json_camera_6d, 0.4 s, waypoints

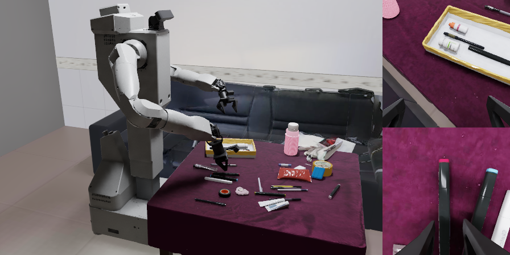R 179 213 1845, 34 89 29, -10 34 -94, 30. L 258 -106 2307, 29 85 -44, -93 13 -35, 89. Base. Head 0 60. Camera 880, 0 -94 -34
{"right": {"position": [0.179, 0.213, 1.845], "rotation": [0.933, -0.294, -0.206, -0.100, 0.339, -0.936], "gripper": 0.030}, "left": {"position": [0.258, -0.106, 2.307], "rotation": [0.245, -0.509, -0.825, -0.926, 0.129, -0.355], "gripper": 0.089}, "base": [0.000, 0.000, 0.000], "head": [0.000, 1.048]}

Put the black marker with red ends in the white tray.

{"right": {"position": [0.186, 0.229, 1.854], "rotation": [0.934, -0.292, -0.204, -0.098, 0.340, -0.935], "gripper": 0.031}, "left": {"position": [0.258, -0.106, 2.307], "rotation": [0.247, -0.508, -0.825, -0.926, 0.128, -0.355], "gripper": 0.089}, "base": [0.000, 0.000, 0.000], "head": [0.000, 1.048]}
